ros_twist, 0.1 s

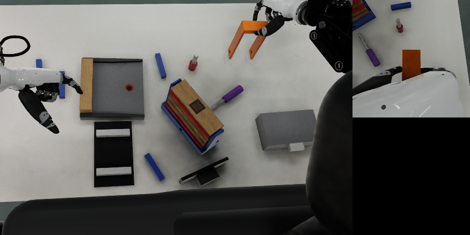R 580 -173 145, 1 50 -86, 100 1 1, 31, tips -36 119 222, -30 167 205, -40 120 159, -60 125 150, -80 130 142. L 318 287 177, -45 -68 -57, 89 -38 -25, 93, tips 34 83 226, 22 197 199, 41 123 159, 61 128 151, 82 134 144. Camera 5 181 879, 39 -16 -91, -6 -99 14

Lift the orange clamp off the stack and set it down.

right_twist: {linear: {x: -0.008, y: -0.001, z: -0.027}, angular: {x: 0.00, y: 0.00, z: 0.00}}
right_gripper: {position: 0.000}
right_thumb: {thumb_x: 0.000, thumb_y: 0.000, thumb_z: 0.000}
right_index: {index_x: 0.000, index_y: 0.000, index_z: 0.000}
right_middle: {middle_x: 0.000, middle_y: 0.000, middle_z: 0.000}
right_ring: {ring_x: 0.000, ring_y: 0.000, ring_z: 0.000}
right_little: {little_x: 0.000, little_y: 0.000, little_z: 0.000}
left_twist: {linear: {x: 0.000, y: 0.000, z: 0.000}, angular: {x: 0.00, y: 0.00, z: 0.00}}
left_gripper: {position: 0.093}
left_thumb: {thumb_x: 0.000, thumb_y: 0.000, thumb_z: 0.000}
left_index: {index_x: 0.000, index_y: 0.000, index_z: 0.000}
left_middle: {middle_x: 0.000, middle_y: 0.000, middle_z: 0.000}
left_ring: {ring_x: 0.000, ring_y: 0.000, ring_z: 0.000}
left_little: {little_x: 0.000, little_y: 0.000, little_z: 0.000}
